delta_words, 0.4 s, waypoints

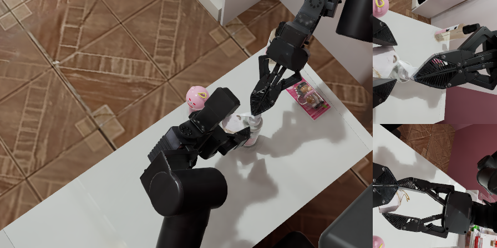R 151 1012 393, -44 59 -68, -84 0 54, 0. L 109 1058 381, 54 71 46, 64 1 -76, 55. Camera 1209, 0 94 33, 100 0 0

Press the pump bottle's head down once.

R right 1 down 13 near 1 tipaway 0 L right 0 tipaway 0 close 16
